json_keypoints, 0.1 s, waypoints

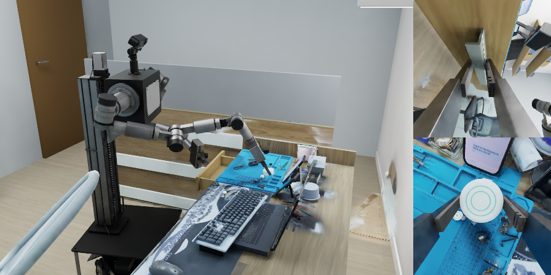R 763 -127 67, 50 10 -86, 20 -98 0, 52. L 434 139 -53, 63 -75 -20, 14 -15 98, 16. Base. Camera 724 -1730 809, -15 93 -34, 99 16 0
{"right": {"points": [702.9, -139.1, 169.5, 755.9, -91.5, 66.5, 770.7, -162.1, 66.7]}, "left": {"points": [357.9, 228.3, -28.0, 436.3, 135.8, -34.8, 431.3, 141.4, -70.3]}, "base": [0.0, 0.0, 0.000]}

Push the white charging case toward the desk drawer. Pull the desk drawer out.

{"right": {"points": [703.5, -139.3, 169.8, 760.2, -111.4, 66.5, 766.5, -142.4, 66.5]}, "left": {"points": [356.3, 229.4, -27.7, 432.8, 137.6, -42.8, 430.0, 140.7, -62.3]}, "base": [-0.4, 0.1, 0.000]}
